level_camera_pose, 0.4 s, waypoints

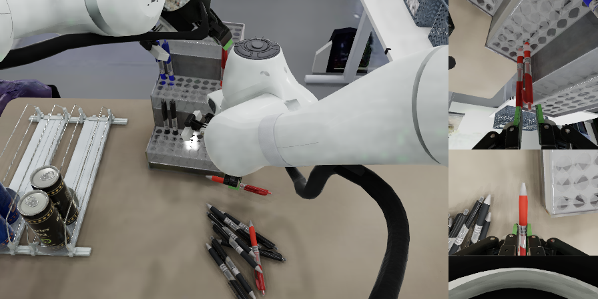R 39 674 482, -6 100 0, 26 2 97, 10. L 10 452 671, 49 81 32, -58 3 81, 21. Camera 719, 2 76 65, 100 -2 0
R510668370494600500526502597010 L502613418549581532442503581021

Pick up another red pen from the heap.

R506655366460592499574533559000 L500607414549581531442503582034
